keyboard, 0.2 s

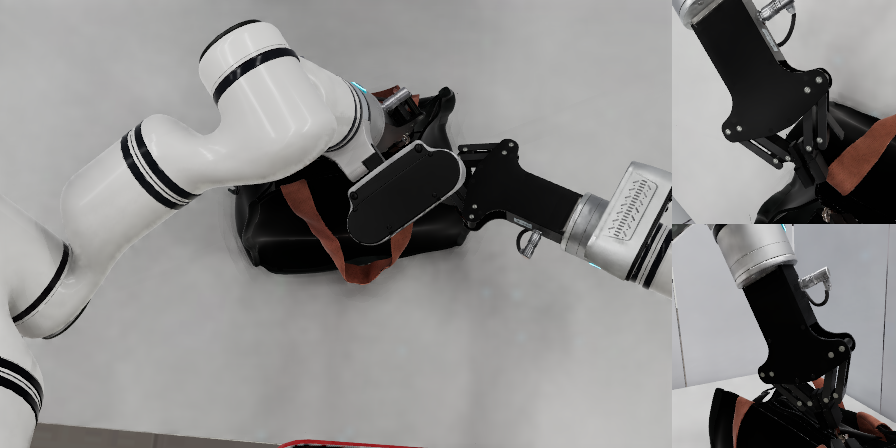R 98 814 290, -85 21 48, 49 0 87, 4. L 54 809 312, 31 92 26, -78 40 -48, 2. Camera 1000, 0 96 27, 100 0 0

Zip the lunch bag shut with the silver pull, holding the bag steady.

R> x1 L> d1 x2
